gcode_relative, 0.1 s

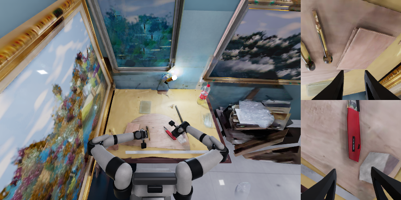R 405 -224 127, 15 14 -98, 64 -77 -1, 49. L 385 106 131, 30 31 -90, -25 94 24, 28. Camera -57 30 1223, 62 -2 -79, -1 -100 2

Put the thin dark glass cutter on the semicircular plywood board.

T1 G91 G1 X0.0 Y0.0 Z0.0 A0.0 B0.0 C0.0 S50.0
T2 G91 G1 X-1.4 Y1.1 Z-0.8 A0.0 B0.0 C0.0 S29.3
